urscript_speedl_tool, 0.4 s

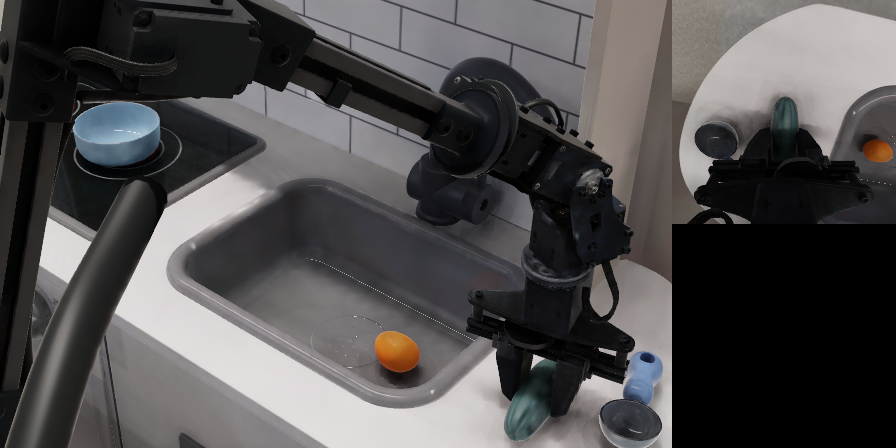R 125 473 497, 1 100 1, -88 1 48, 24. Camera 548, 0 58 82, 100 0 0

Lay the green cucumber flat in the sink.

speedl(in_tool([-0.013, -0.009, -0.042, 0.01, -0.02, 0.00]), a=5)
rq_move(214)
